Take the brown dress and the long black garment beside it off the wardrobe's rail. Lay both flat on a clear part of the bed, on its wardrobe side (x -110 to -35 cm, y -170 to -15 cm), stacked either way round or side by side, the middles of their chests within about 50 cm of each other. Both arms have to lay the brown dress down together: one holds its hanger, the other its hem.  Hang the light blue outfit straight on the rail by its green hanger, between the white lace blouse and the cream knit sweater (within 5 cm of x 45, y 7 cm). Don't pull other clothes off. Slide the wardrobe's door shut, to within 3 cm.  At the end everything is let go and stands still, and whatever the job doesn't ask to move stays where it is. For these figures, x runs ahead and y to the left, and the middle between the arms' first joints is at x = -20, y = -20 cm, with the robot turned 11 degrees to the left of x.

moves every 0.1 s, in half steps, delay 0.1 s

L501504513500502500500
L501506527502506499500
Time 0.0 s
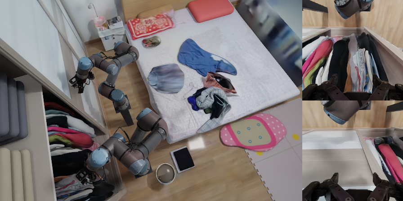C568 R353799393454587481532496405088 L405763245454587484535501406088

L508516564503514496500
L515524597503524494500
L537538644504536491494
L558548683505548488494
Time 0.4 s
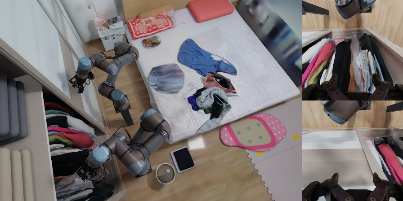C568 R353799393454587481532496405088 L406765253454588488528502404088

L590556706502556487491
L616560717502562487490
R509506491500498496500 L647562707499566489492
R517510481500496491500 L669562692496568493494
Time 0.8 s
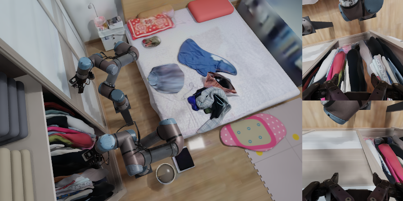C568 R353799393455587481532496405088 L416772279458591500505502400080

R546524459503492477500 L688560665495570496493
R571536438504488466500 L701558642495570498495
R618550420515486448500 L699554627496574505493
R658560410523484435500 L694550619499576510494
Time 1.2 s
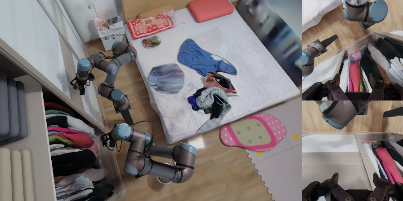C568 R357802388462590480535494406088 L435778297461592509480501402075

R681554385534486433500 L690546628504580516493
R693546365540488436500 L688544640512584521494
R681534335536490455500 L693542658519586522493
R667526311531492469500 L701542672526586522494
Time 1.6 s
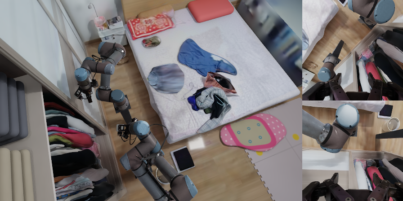C568 R380809372492599491539494408088 L460785315461588525445499417068

R657524296522494481500 L715542676531584519493
R651526286513494490500 L725542674534580516494
R662534289507494496500 L736544664536576512493
R671542297503494498500 L742546656538572511494
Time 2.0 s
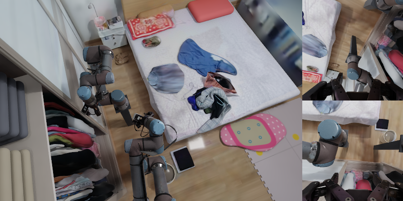C568 R398812347500600499542500409088 L485789337467581549420503441062

R692550318502492499495 L750552640539568508493
R707556337500492500495 L755556628541566507494
R724562368500490500495 L758566610542566506493
R738566393500490500490 L760572598544564505494
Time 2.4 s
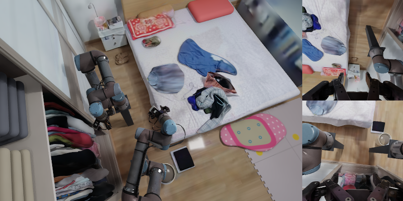C568 R420818325500600500544500410085 L515795355481570569406507467056

R747574429500490500500 L756582577549564505493
R753580457500490500500 L750588562551562506494
R753586494500490500500 L739596530553560505493
R753590522500492500500 L727600502555558504494
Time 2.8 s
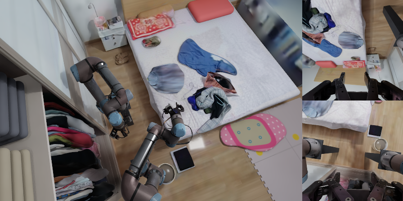C568 R446825317500600500548500412079 L542804365498556583401509491051

R745596554500492500500 L708602462557554503493
R738598578500492500500 L690602431556552501494
R726602606500494500500 L662596396555548499492
R714602626500494500500 L638592370555546499493
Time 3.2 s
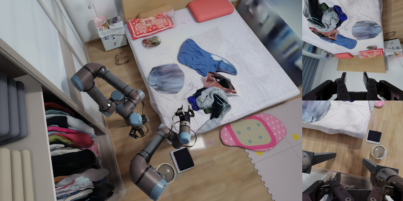C568 R476836321500600500551500414077 L568816363518535592402507517045

R699604648 L604580362549540498500
R685604665500494500500 L577568363544534496500
R666606682 L549552386535526497500
R652606695 L530538410526520497500
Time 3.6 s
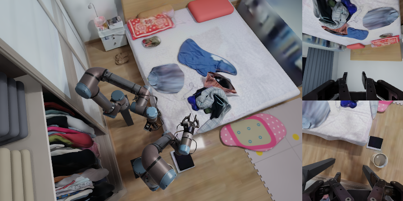C568 R501849338500600500553500415077 L583826348535516593406502535039

R636606708 L515524441517512497500
R622606716 L507514464511508499500
R608606724 L504508482504504500500
R596606730 L501504490
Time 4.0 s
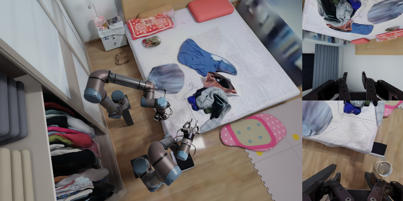C568 R520863365500600500554500416077 L585829339541507591409500541039

R583606735500502500500 L502502495
R571606739
R555606742500506500500
R544608743498508501500
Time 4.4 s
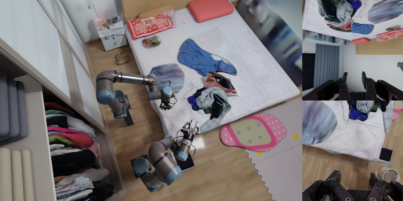C568 R530874390500600500553500415077 L585829338541507591409500541039

R529610745498510501500
R515612746498512501500
R501614744500514500500
R489616744500514500500
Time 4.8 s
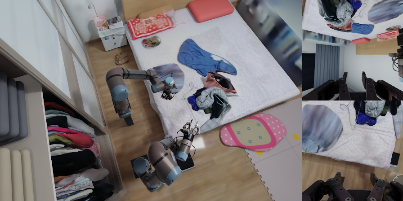C568 R535887419500600500550500413077 L585829338541507591409500541039

R474620741500516500500
R461622739500518500500
R447626733500518500500
R436628730500520500500
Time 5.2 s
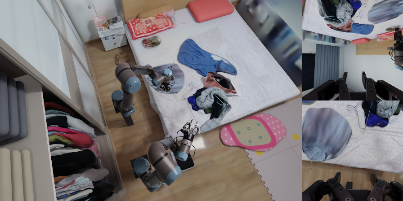C568 R532903452500600500543500410077 L585829338541507591409500541039

R422632722500520500495
R412636716500522500495
R397640706500522500494
R384644699500522500490
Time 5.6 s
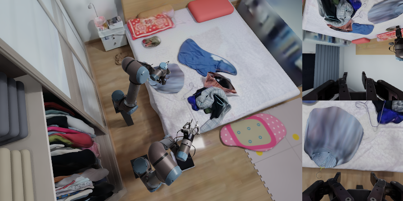C568 R524917475500600500536500407076 L585829338541507591409500541039

R370646687500522500500
R357648676500522500500
R344650660500522500500
R334652650500522500500
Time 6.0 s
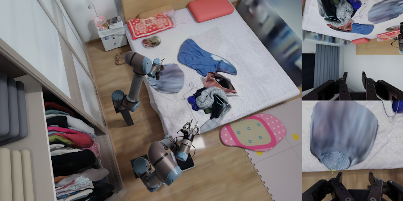C568 R509934499500600500527500404068 L585829338541507591409500541039

R326652631499522498500
R320652616499522498500
R332638593499520498500
R345624575500518500500
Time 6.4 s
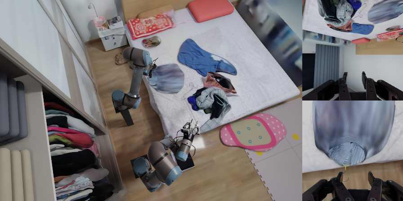C568 R486954517500600499517499402067 L585829338541507591409500541039

R378596552500514500500
R408574535502510499500
R441548521500506500500
R463528511
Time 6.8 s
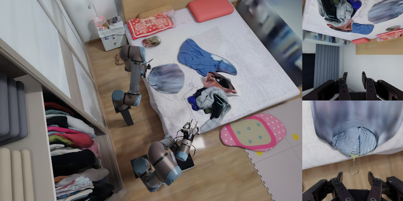C568 R473965523500600499512499401067 L585829338541507591409500541039

R481516506
R490508503
R497504502
hold
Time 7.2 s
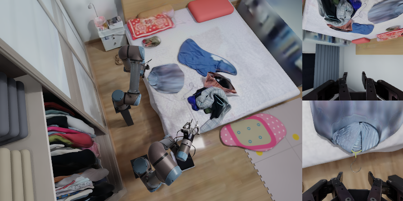C568 R470967524500600499511499401067 L585829338541507591409500541039

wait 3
R500506500
R499514498
R499532498
R498550497
R497578495
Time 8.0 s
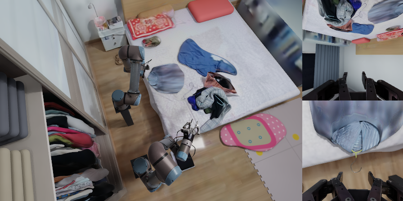C568 R470969524500600499511499401067 L585829338541507591409500541039

R498600492502498499500
R498608492
R498608492
R499596494
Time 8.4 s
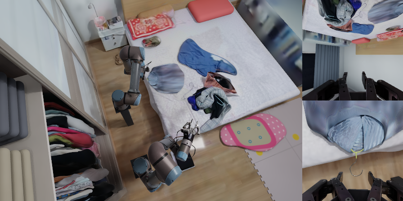C568 R469980523500600500511500401067 L585829338541507591409500541039

R500584496
R501568497
R501556497
R499540498
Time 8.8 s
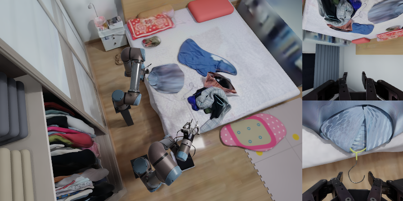C568 R469990523500600500512500401067 L585829338541507591409500541039

R500530500
R500518500
R502510499
R502504499
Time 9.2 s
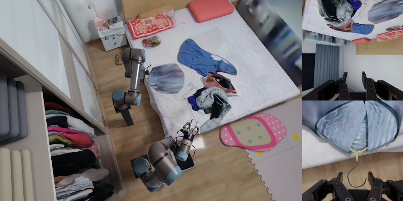C568 R469995523500600500512500401067 L585829338541507591409500541039

hold
R502500499500500500460
R502500499500500500460
R502500499500500500460
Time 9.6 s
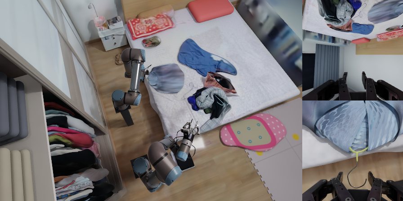C568 R469995522500600500512500401067 L585829338541507591409500541039

hold
R500500500500500500460
R500500500500500500460
R500500500500500500460
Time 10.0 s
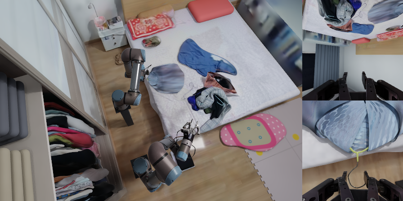C568 R469995522500600500512500401046 L585829338541507591409500541039

R500500500500500500460
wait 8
R502492499
R504484500
R512460500
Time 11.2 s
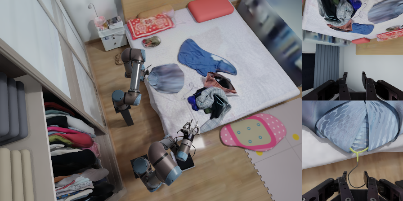C568 R469995522500600500512500401046 L585829338541507591409500541039

R520436503
R530404504
R538378506
R544358505
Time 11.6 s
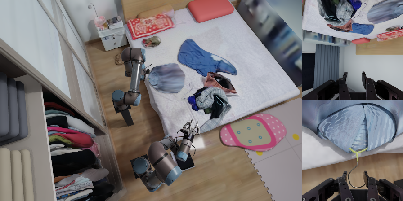C568 R471988523500600500512500401046 L585829338541507591409500541039

R547344506
R551332506
R554324507
R558314506
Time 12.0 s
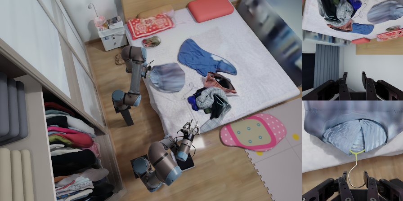C568 R478968524500600500512500401046 L585829338541507591409500541039

R563304506
R568292508
R573282508
R576274508
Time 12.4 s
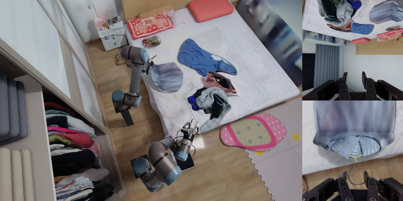C568 R484947525500600500512500401046 L585829338541507591409500541039

R579270511
R579266511
R581266510
R580264508
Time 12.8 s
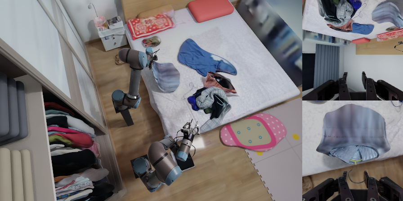C568 R494921526500600500512500401046 L585829338541507591409500541039

R580264508
R579266502 L497502504
R580270496 L497506506
R582282470500502500490 L487512514
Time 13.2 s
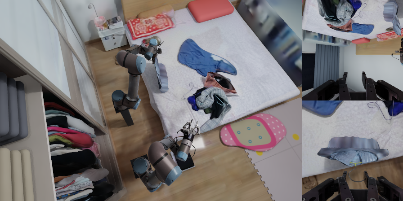C568 R505890527500600500512500401046 L585829338541507591409500541039

R583294444 L482518521
R587314406500506500490 L470526533
R590328374500508500490 L463534541
R593344350500510500490 L457540549
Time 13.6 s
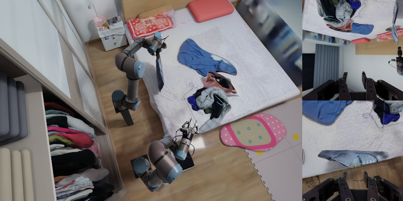C568 R514869521500600500511500401045 L583831341541507591409500541039

R593354334500512500490 L452544554
R592368323501514502490 L449546556
R589378315502516503490 L449546556
R585394306501520506490 L453542551
